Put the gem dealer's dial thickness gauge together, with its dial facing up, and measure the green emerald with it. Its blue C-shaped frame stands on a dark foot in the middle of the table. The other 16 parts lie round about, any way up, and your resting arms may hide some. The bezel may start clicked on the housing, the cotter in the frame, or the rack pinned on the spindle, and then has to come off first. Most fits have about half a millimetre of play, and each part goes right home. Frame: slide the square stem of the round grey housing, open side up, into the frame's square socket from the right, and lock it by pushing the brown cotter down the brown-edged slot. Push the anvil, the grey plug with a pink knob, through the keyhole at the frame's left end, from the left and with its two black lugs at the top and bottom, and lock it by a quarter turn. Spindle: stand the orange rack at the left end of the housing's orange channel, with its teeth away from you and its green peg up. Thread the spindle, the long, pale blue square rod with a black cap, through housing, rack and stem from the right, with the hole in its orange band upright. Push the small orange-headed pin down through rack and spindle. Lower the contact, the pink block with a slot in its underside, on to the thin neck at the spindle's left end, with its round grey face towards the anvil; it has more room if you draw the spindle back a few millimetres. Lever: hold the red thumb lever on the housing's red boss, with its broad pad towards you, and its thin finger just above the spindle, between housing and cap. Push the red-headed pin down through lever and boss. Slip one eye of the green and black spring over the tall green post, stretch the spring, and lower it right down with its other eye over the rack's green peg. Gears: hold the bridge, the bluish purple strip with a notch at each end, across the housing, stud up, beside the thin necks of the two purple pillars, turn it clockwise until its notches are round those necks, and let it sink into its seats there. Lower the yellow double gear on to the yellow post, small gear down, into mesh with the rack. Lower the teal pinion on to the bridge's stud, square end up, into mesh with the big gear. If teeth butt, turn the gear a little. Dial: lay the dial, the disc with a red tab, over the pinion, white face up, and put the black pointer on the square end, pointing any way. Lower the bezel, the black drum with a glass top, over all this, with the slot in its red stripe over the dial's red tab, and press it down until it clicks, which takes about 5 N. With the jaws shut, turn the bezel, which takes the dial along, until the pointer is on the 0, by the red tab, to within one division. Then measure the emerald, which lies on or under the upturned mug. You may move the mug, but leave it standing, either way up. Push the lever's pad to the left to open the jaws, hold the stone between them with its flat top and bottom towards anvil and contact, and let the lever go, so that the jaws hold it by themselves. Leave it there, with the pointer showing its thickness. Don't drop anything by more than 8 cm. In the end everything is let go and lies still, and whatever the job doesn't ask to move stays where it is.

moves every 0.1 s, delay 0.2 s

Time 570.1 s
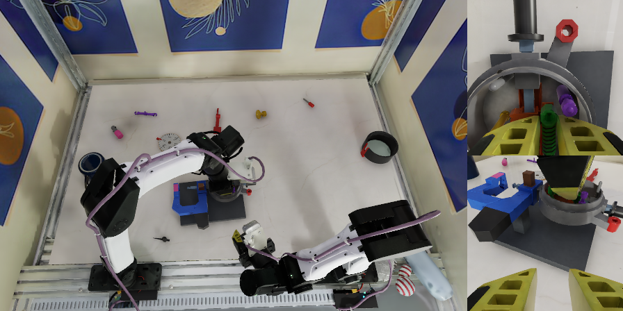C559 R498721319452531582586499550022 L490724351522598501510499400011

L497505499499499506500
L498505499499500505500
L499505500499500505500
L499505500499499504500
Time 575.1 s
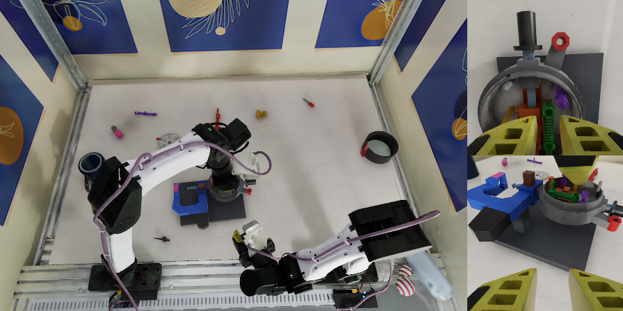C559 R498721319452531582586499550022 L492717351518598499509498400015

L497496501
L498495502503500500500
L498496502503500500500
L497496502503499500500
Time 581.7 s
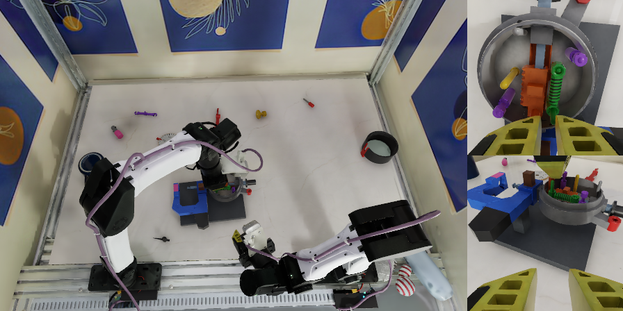C559 R498721319452531582586499550022 L483718351511599500521498402009

L467490489498469500500
L468489490499469499500
L468491490499469500500
L468491491500470499506
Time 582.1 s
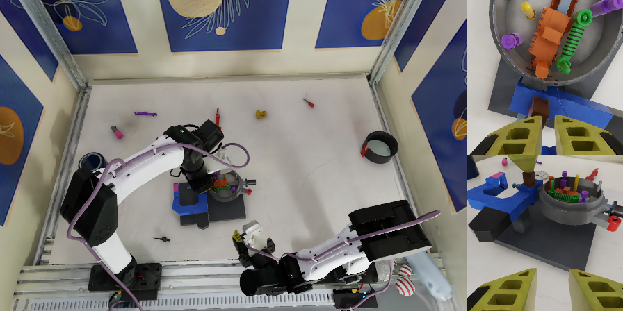C559 R498721319452531582586499550022 L471717349509600501550496413008

L469491491500470499506
L470491492501470499506
L471492493501470499500
L471493493501470499506
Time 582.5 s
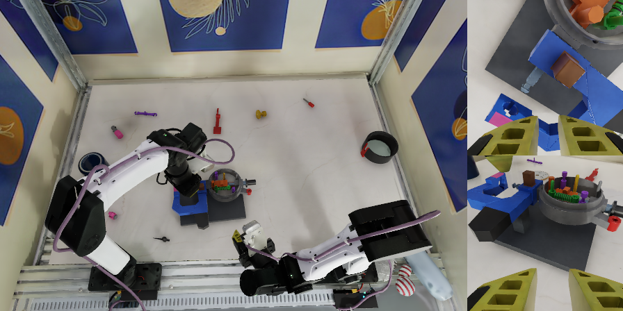C559 R498721319452531582586499550022 L461718346507600501570495428013

L471493493501470499500
L471494494502470499500
L471494494502470499500
L471495494501470499505
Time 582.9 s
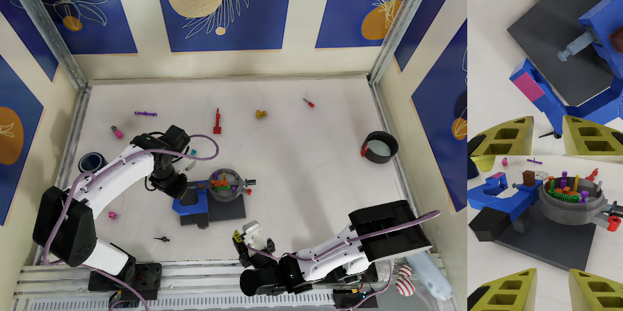C559 R498721319452531582586499550022 L451719345506600501587495451019

L471495494502470499505
L472496494502471499506
L472497493502471500500
L472498494502471500500
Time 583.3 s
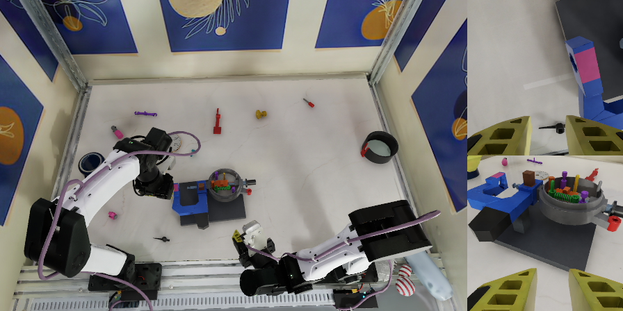C559 R498721319452531582586499550022 L440720343505600501598495481024

L471498495501471500500
L471499495502471500505
L471499495502472500505
L472500494502472501500
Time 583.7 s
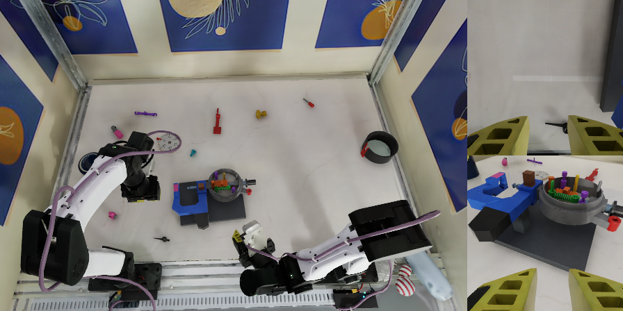C559 R498721319452531582586499550022 L430722341504600501599496510028

L472499496502472501500
L472500496503472501505
L472500496503472501505
L472501496503473501507
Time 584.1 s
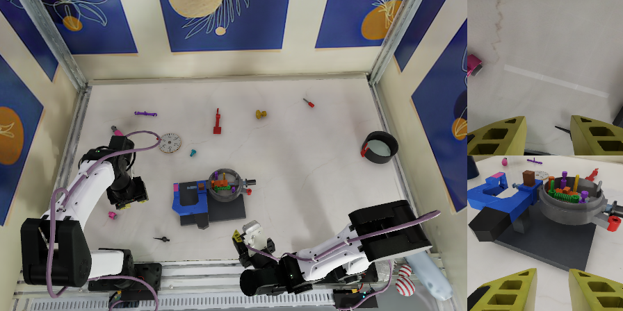C559 R498721319452531582586499550022 L422724339503600500594497534031

L472501497502473502505
L474502497502474502500
L477501498502477502500
L481502498502481502500
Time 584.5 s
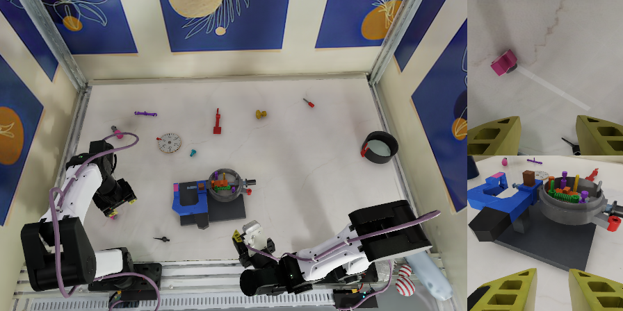C559 R498721319452531582586499550022 L411727337503600500579498562040

L488500499502487501500
L490500499501489501505
L491500499500489501505
L490500499500489501500
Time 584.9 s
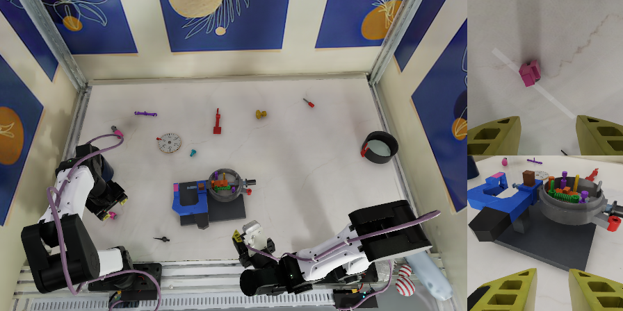C559 R498721319452531582586499550022 L405728336502600501567498574041

L490500499500489501500
L491500499501490501500
L491500498501490501500
L492499498500491502500
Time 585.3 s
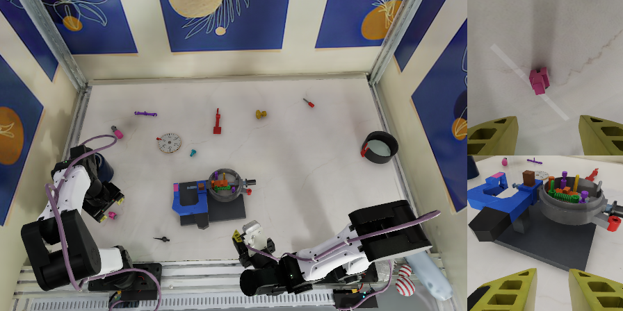C559 R498721319452531582586499550022 L402729336502600500560498580044

L495498499500493501500
L498498500500496501500
L498497500501497501500
L499496500501497501500
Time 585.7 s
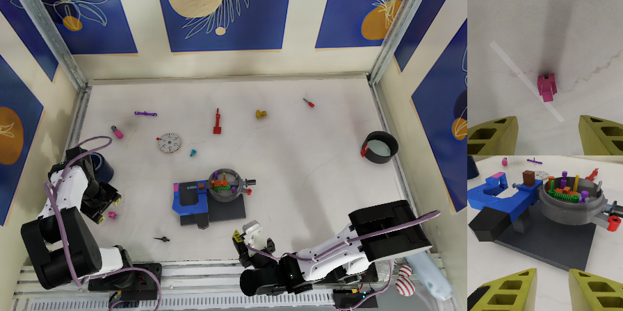C559 R498721319452531582586499550022 L400730336502600500556499583044

L499496500501497501500
L499496500501497501500
L499496500
L499496500
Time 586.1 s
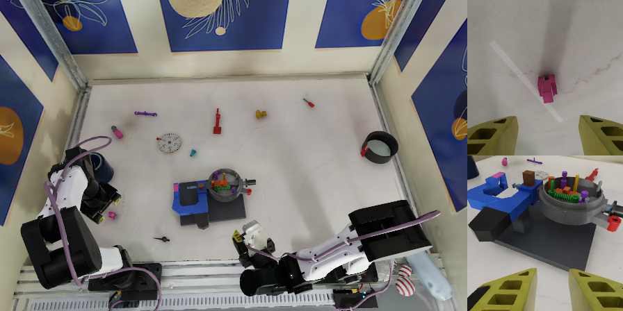C559 R498721319452531582586499550022 L400730336502600500554499584044

L500497500
L500497500
hold
hold
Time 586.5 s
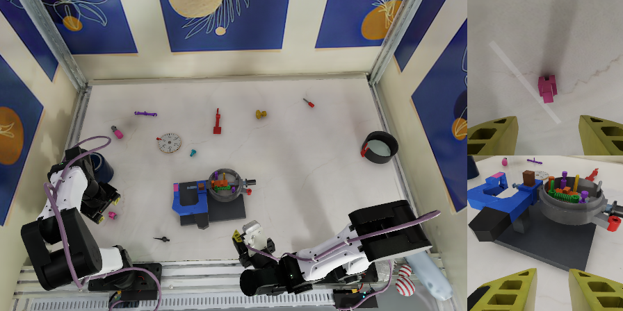C559 R498721319452531582586499550022 L400729336501600501553499585044

hold
L499508500500496500500
L498517501500492500500
L498517501500492500500
L497521505501491500500
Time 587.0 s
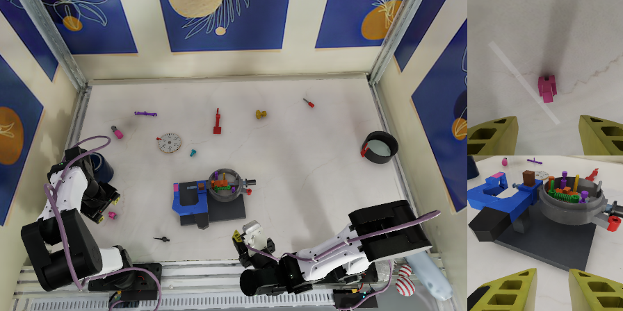C559 R498721319452531582586499550022 L400730336501600501551498586044

L495520509503492501500
L495521510503492501500
L497520507502495501500
L497518506502497500500
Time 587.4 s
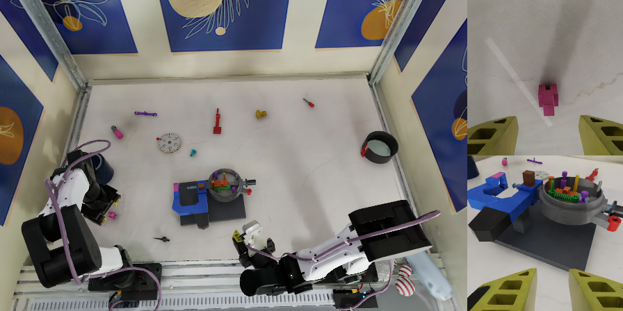C559 R498721319452531582586499550022 L399734336500600502544498590044

L498516503
L499515501500500500500
L501515500
L502515498498500499500
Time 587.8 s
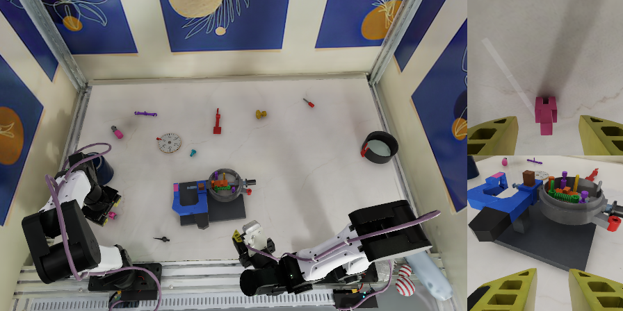C559 R498721319452531582586499550022 L398737337500600503541497591044

L502513498
L501511499
L501509500
L501508500
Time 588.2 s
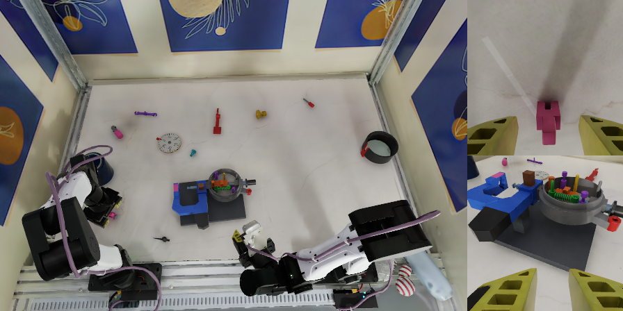C559 R498721319452531582586499550022 L399739337500600503541498591044

L501508500
L501508499
L501507499
L501504500
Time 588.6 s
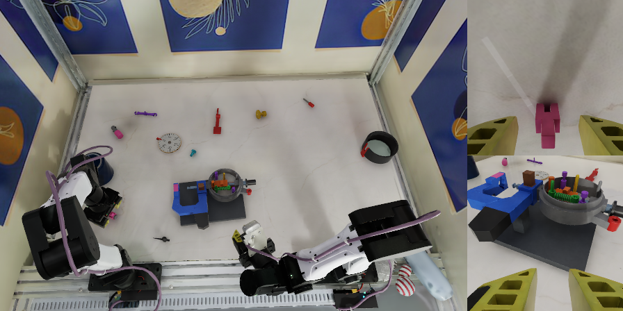C559 R498721319452531582586499550022 L399740337500600502541498591044

hold
hold
hold
hold
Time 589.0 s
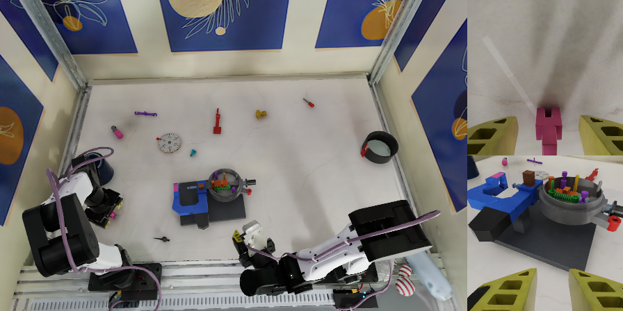C559 R498721319452531582586499550022 L399741337500600502541498591044

hold
L501500499500500500460
L501500500500500500460
L500500500500500500477
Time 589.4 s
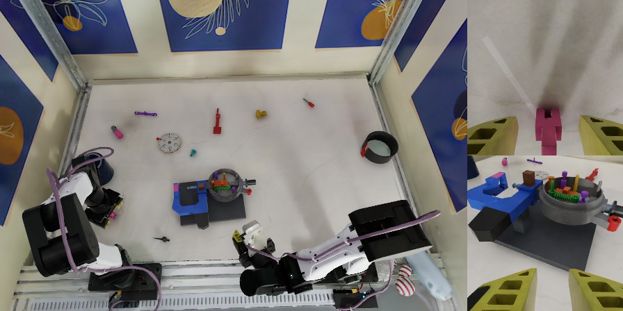C559 R498721319452531582586499550022 L399742337500600502541498591044

L500499500500500500483
L500499500500500500483
L500500500500500500483
L503484501500504500490
L506469502500508500490
L512465503500515500490
L516466507501522500490
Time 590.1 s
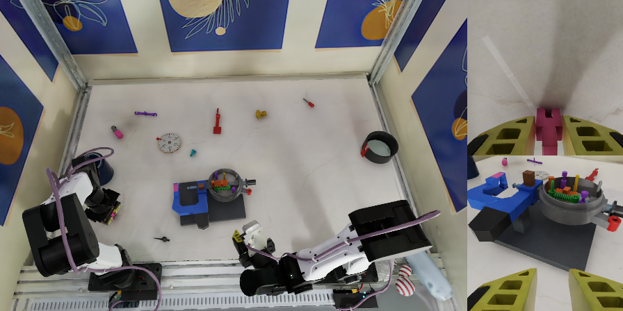C559 R498721319452531582586499550022 L399742336500600502541498591017

L520475504499527500490
L521481501498529500490
L520481503499529500490
L519480505500529500490
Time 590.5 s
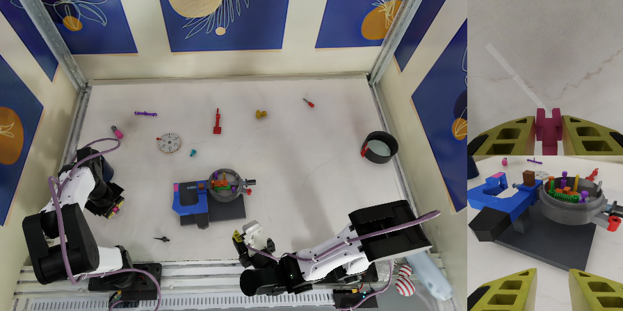C559 R498721319452531582586499550022 L404734338501600502557498582017

L518480507501529500490
L518480507502530500490
L519481507501530500490
L519481507501530500490
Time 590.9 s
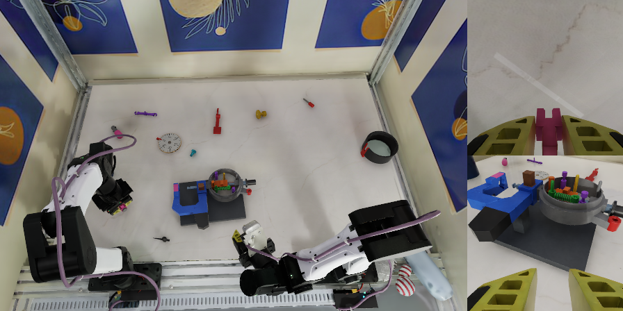C559 R498721319452531582586499550022 L410731340501600500577499564017

L519481507501530500490
L519483506501530500490
L519484505500530500490
L520485506500530501490
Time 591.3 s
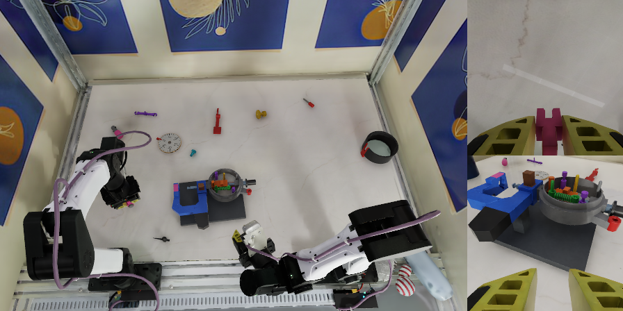C559 R498721319452531582586499550022 L416728341502600500590498544017

L519486507500530501490
L519487506500530501490
L518487506499530501490
L519487506499530501490
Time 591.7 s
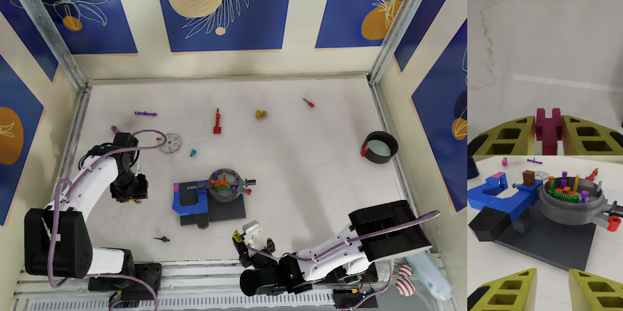C559 R498721319452531582586499550022 L423725343501600501599498514017

L519487507500530500490
L519487506500530500490
L519487506500530500490
L520488506499531500490
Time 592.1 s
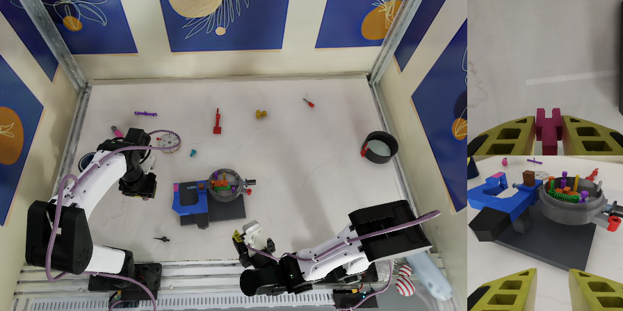C559 R498721319452531582586499550022 L429723345501600500599499487017

L520488506499531501490
L520489505499531501490
L519489505500531500490
L519489506500531500490
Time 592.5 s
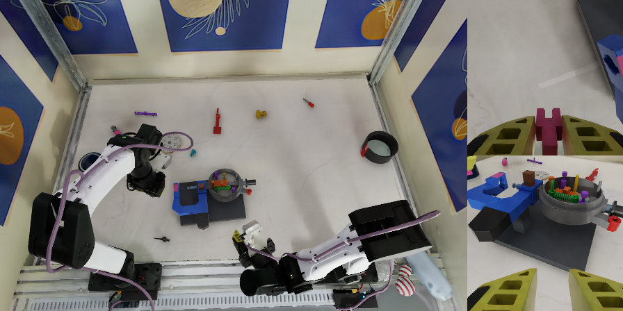C559 R498721319452531582586499550022 L435721347501600500592499461017

L519489506499531500490
L521489506499531501490
L521490505499531501490
L520491505499531500490
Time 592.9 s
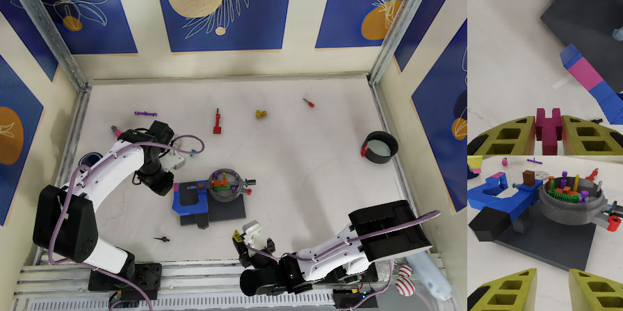C559 R498721319452531582586499550022 L441720349501600499578499437017

L519491505499531500490
L519491505500531500490
L521491505500531500490
L521491504499531500490
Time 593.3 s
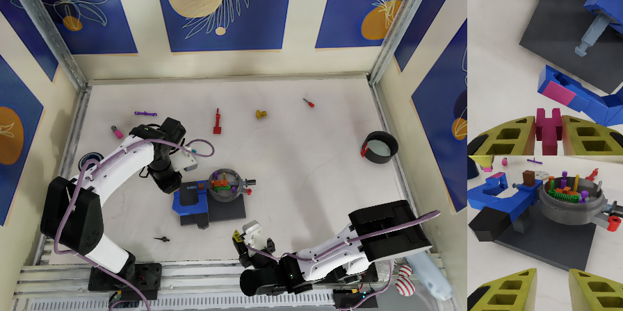C559 R498721319452531582586499550022 L447719350500600499558499419017

L521492505499531500490
L519493504499529501490
L514494502499524501490
L510497501499518500490
